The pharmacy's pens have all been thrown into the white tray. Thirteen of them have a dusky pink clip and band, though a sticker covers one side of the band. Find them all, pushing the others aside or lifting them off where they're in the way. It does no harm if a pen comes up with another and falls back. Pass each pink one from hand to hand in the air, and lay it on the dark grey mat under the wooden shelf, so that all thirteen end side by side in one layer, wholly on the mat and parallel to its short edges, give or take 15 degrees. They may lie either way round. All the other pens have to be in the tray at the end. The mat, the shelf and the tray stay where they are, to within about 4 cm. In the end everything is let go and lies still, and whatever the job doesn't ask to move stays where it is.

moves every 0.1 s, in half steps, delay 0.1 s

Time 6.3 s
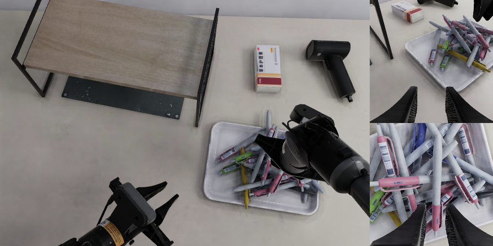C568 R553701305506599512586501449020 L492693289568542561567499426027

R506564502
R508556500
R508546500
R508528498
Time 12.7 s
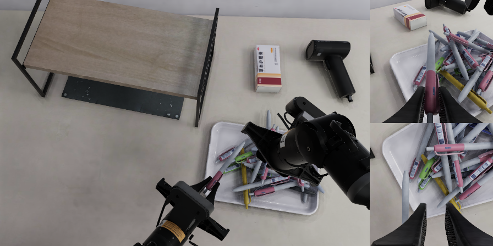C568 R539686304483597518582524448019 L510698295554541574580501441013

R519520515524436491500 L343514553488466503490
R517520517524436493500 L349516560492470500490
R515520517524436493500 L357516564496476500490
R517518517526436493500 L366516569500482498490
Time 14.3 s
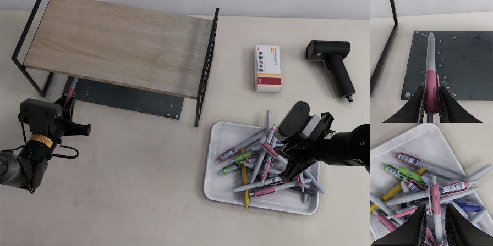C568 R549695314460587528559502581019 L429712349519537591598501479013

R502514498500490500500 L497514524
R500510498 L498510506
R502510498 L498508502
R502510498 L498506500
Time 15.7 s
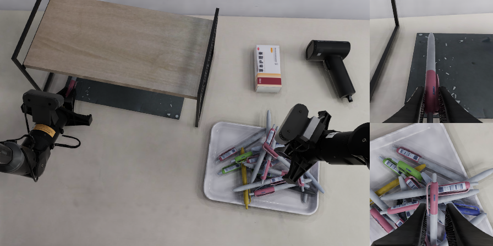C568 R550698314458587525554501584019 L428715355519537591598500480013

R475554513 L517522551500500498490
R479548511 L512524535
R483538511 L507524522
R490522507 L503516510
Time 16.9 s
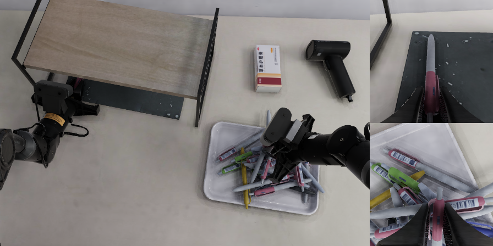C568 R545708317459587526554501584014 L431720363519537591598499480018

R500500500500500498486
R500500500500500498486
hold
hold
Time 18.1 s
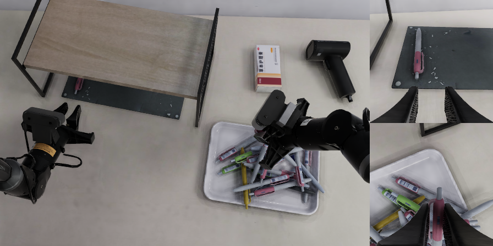C568 R539694321457586528556501583014 L433711340522538590597499477026

R499476474470578510490 L619470401492524502500
R498492472466586510490 L619476403492522502500
R500502470466588510490 L617480402492520502500
R502506470466590510490 L613484402494520502500
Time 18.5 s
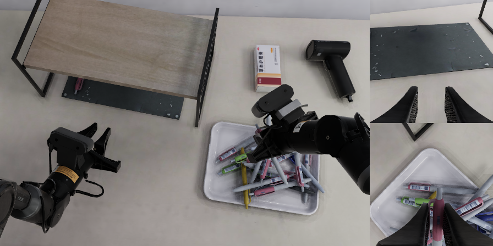C568 R538690316466589529584515552014 L455704324535540585593499462026

R504506470468590510490 L611484402498520500500
R504504470468590510490 L611484402502520498500
R502504468466590510490 L611482404506520498500
R502504466466590510490 L609476406508518496500
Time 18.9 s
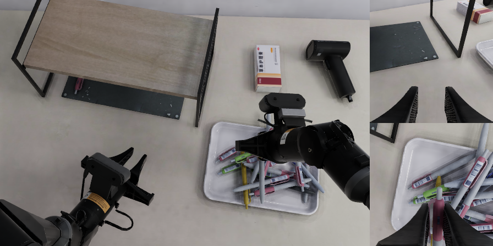C568 R538692311476594526597524501014 L476701308547540579586499449026

R500502470466588510490 L609474408506518496500
R501502474468586510490 L613472412504518496500
R501504478472574507490 L614474414502520498500
R501504480476562505490 L611480412498520502500
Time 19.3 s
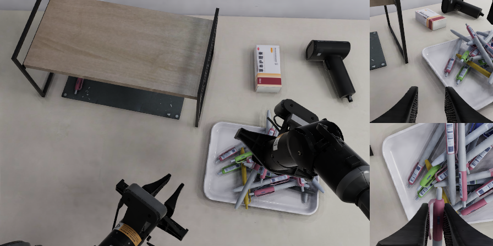C568 R537693305483597519583525450014 L496696292558534574579499439026

R499502490486538503490 L594484425496518502500
R500498496492518500490 L579488436496514502500
L544496462496508502500
R502496502 L519500481
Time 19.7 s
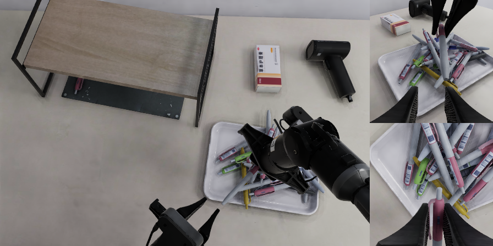C568 R537694303485598515570522432014 L513693280565534568573499431026

R502498502 L502506494
R502498504 L498506498
R502498504 L500504498
L500504496
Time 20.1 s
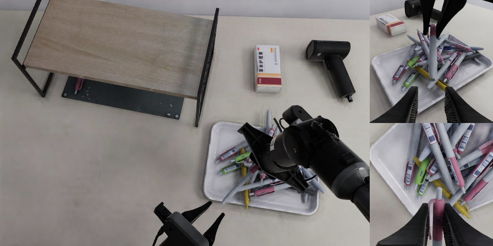C568 R537694303485598515570521432014 L514693279565534568572499431026

hold
hold
hold
hold
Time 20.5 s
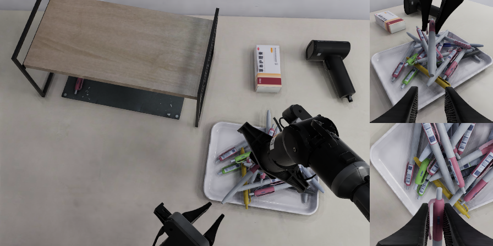C568 R537693304485598514570521432014 L514693279565536567572499430026

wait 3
L513498515
L528496531
L538496542498500502500
L541502546
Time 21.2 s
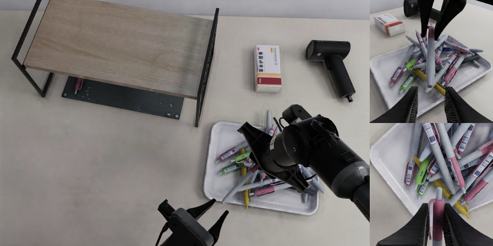C568 R537693304485598514570521432014 L517692281565535567572498431026

L534508538500502506500
L526510529500504506500
L515510517
L506510508
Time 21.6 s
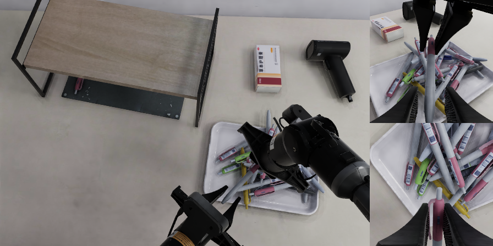C568 R537693304485598514570521432014 L522691287565536567572498431026

L502510504
L500510504
L500508504
L500508504
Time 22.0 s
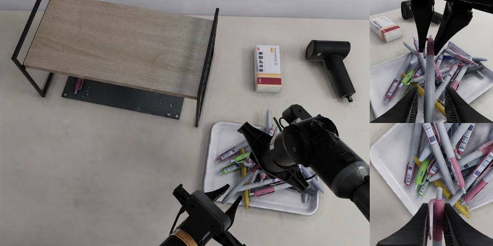C568 R537693304485598514570521432014 L523692287565537566572498431026

L500506502500500502473
L500504500500500502473
L500502500500500500488
L500502500500500500491
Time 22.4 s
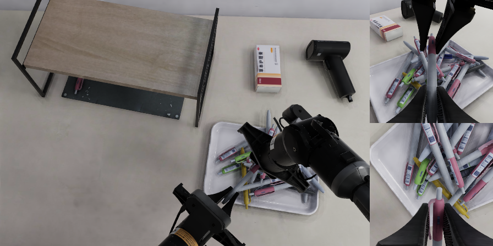C568 R537693304485598514570520432014 L523692288565537566572499430009

L500502500500500500491
L500502500500500500491
R500500498500500500514
R500500498500500500513
R500500500500500500510
hold
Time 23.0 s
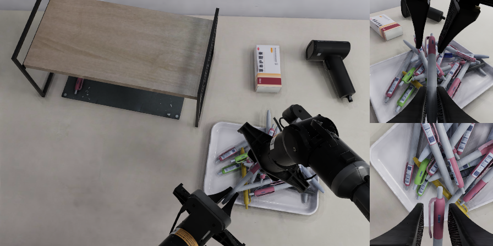C568 R537693304485598514570520432025 L523693288565538566572499430009

L500496500
L500496500
R502474496 L478510495500496500491
R506448494 L455524488498494502491
R510448501502496498500 L413526517494480504491
R513460511504494494500 L382520546488468507491
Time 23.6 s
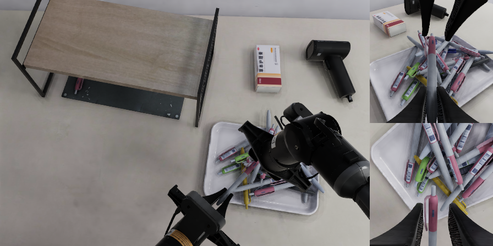C568 R537690303485598513571520432026 L519695287563539567573500431009

R517484521503490490494 L364510569488462507491
R518500529505486488494 L352508584488458505491
R520514533505482486500 L350516582488462505491
R520522535503482484500 L352522578490466503491
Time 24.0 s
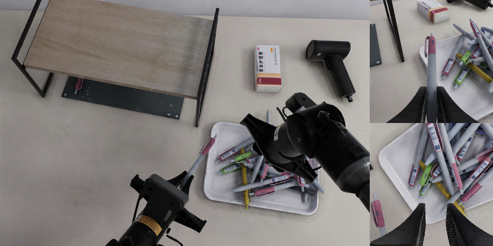C568 R539687306489598515575518436021 L497697299547545576585500447009

R520522539503482484500 L358524574494474502491
R520522541505480484500 L364524573498478500491
R520522539505480484500 L366524575502482498491
R518520539505480484500 L368526575504484498491
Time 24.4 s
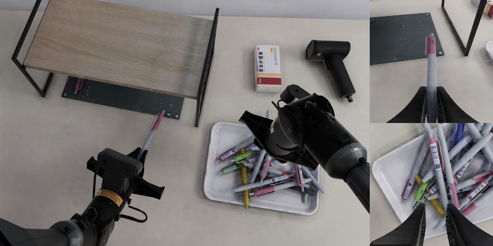C568 R542691311496599515582512444021 L473701313532548581593501463009

R516518541507482486500 L368528575506486496491
R514516541507484486500 L370528575506486496491
R514516539507484488500 L380528581508486496491
R512514537507486488500 L391524588510488495491
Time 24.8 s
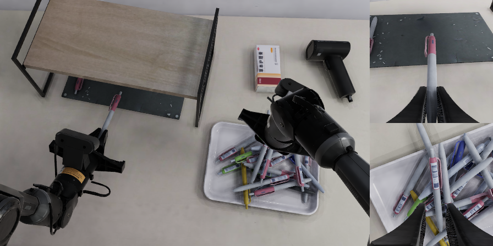C568 R544694316503599516588505452021 L449707326524547585596500472009

R510512534505486490500 L411524601512490495491
R510510532506488492500 L430524606514492495491
R507508528506488494500 L459520602514494495491
R507506526506490494500 L483518593512498495491
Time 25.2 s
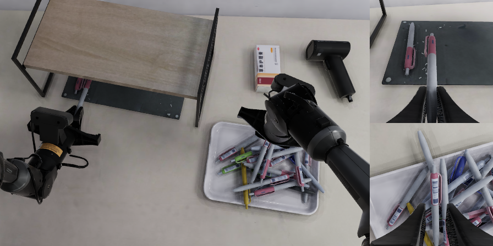C568 R546697320507598517591501458021 L434713343519542589598500479009

R505504520504492496500 L497510556508500498491
R503500514504496498500 L499506524
R503500510 L500506504
R503498510
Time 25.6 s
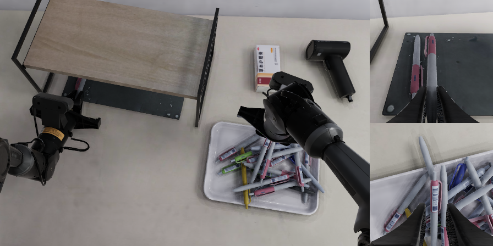C568 R546698322509598518592499460021 L434714352520537591598500479009

R503498510
R503498510
R500498508
R500500506
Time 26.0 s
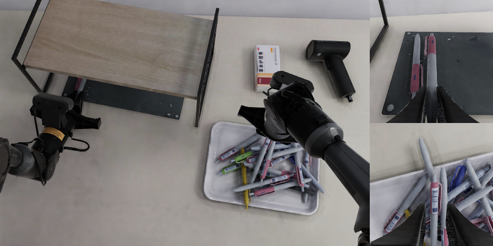C568 R547698322509598519592499460021 L434714352520537591598500479009

hold
hold
hold
hold
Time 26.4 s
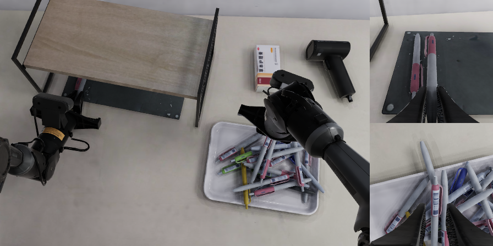C568 R547698323509598520592500461021 L434715352520537591598500479009

R500516504 L501504518
R502534508502498500500 L504508538498498500491
R505550510 L507514552496498500491
R506558508 L509520556494500500491
R506554504 L508524540
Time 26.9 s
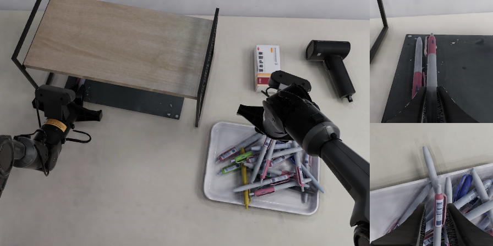C568 R547702325508597522592501462021 L434716359519538590598500479009

R506544500 L505526524
R506526496 L506518508
R504514494 L506508502
R504510492 L506506498
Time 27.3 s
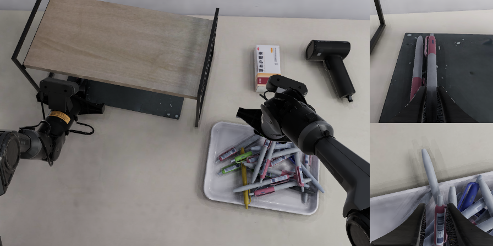C568 R547708327508597522593501463021 L434719363519539590598500480009

R503508490 L504504498
R503508490 L504504498
R503508490 L504504498
R502506492498502498479 L504504498498500500514
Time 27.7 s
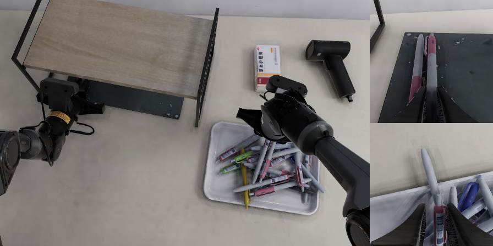C568 R547709326508597522593500463021 L434719363519540590598500480009

R502502496500502500479 L502504500500500500508
R500502496500502500491 L500502500500498500505
R500502496500500500491
R498500498500500500491
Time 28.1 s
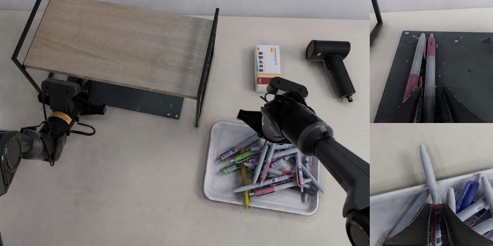C568 R548709326509597521592500462009 L435720363519540590598499479018

hold
R498488500 L495488472
R498480498 L489478445
R500468496 L491460406500502500500
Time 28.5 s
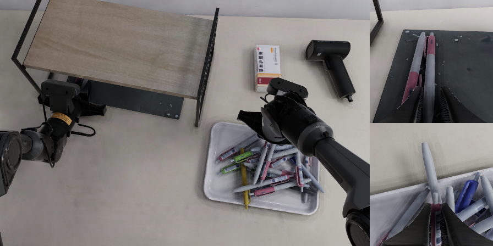C568 R548709325509597521592500462009 L435720361519541589598499480018

R500454496 L496442388
R496444492500502502491 L526434380508510500509
R491436490500504504491 L554436381508516500509
R483438479499508510491 L590444387506522500505
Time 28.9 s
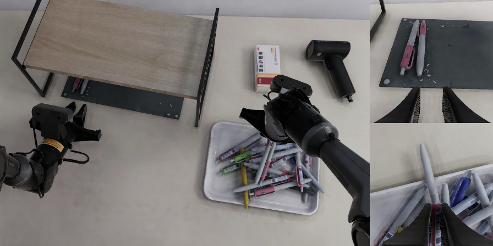C568 R549704325510597521592499460009 L436714341521543588597498478023

R476440467497512514491 L616450394504526502500
R469454452495520520491 L625456399502526502500
R465466440493526526491 L625458401502524500500
R462480432492530528491 L623462401506522498500
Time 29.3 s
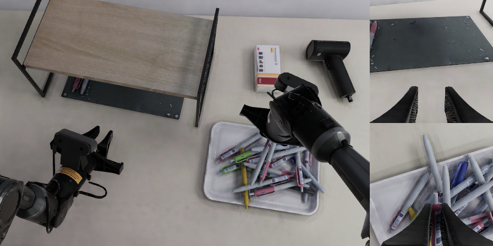C568 R546696320504598520589506454009 L456707323534543584593499463026

R462490430490530529491 L621466399506522498500
R465492438491528526491 L619466397508522496500
R465492448493526526491 L619462399512522493500
R470490460497520522491 L619462401510522493500
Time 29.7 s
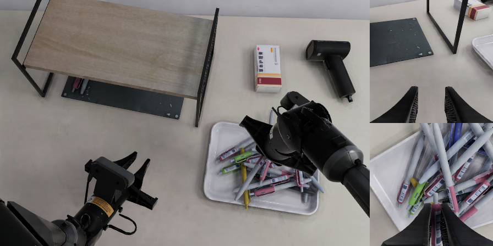C568 R541695309494599514578514439009 L478702306547541578586499449026

R474490465497516520491 L619462401508522496500
R481490479499510514491 L621460405506522496500
R485492491500506508491 L623464403504522498500
R490492497500502506491 L604470416502518498500
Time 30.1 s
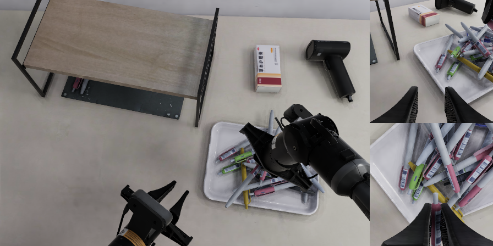C568 R539695304487598513572518433009 L499697289559536572578499437026

R490492499 L586476431502516500500
R492492498 L550482461500508500500
R492492498 L523488483
R494494498 L506492496
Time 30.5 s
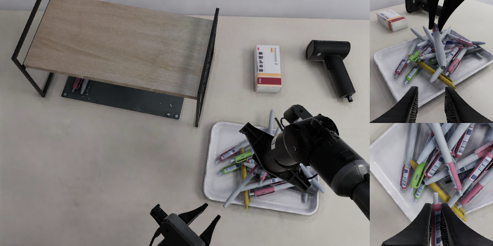C568 R538694304486598513571519432009 L512694278565536567572500431026

R496496500 L502492498
L504490498
L504490498
L504492500
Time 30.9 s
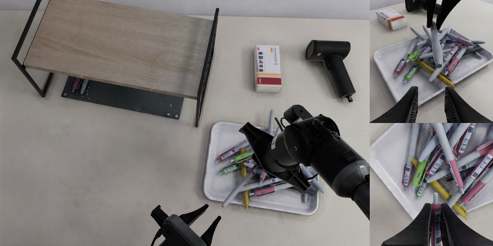C568 R538694304485598513570520432009 L512694278564536567572500431026

L502494500
hold
hold
hold
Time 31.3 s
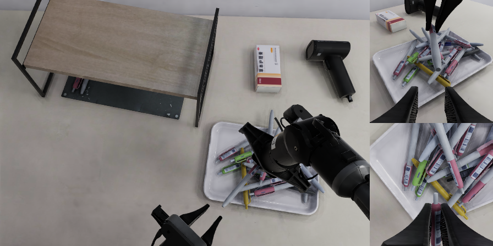C568 R538694304485598513571520432009 L513693278565536567572500431026

hold
L515494513494498506500
L529486524487494513500
L540484536483492517500
L540490542483490517500
L530500538487494513500
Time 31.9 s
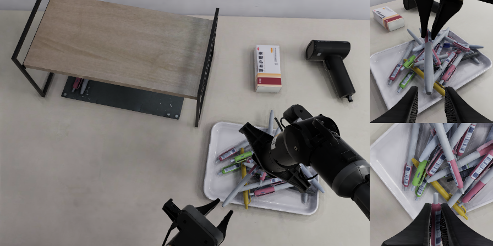C568 R538694304485598513571520432009 L519690281561543566574499432026

L520506531492496508500
L507512520496498504500
L501514512
L498512506
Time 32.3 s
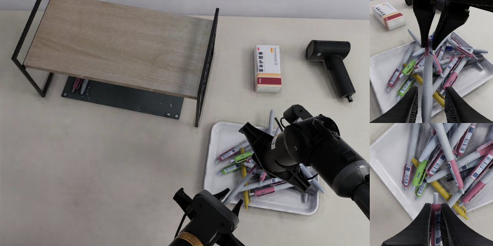C568 R538694304485598513571520432009 L522689285558548565575499434026

L498510506
L498508504
L498508504
L500506504500500502473
L500504502500500502474
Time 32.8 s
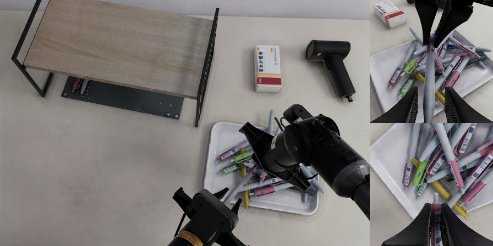C568 R538694304485598514571520432009 L522691286558549566576499434019

L500502502500500500488
L502502500500502500491
L502500500500500500491
L500500500500500500491
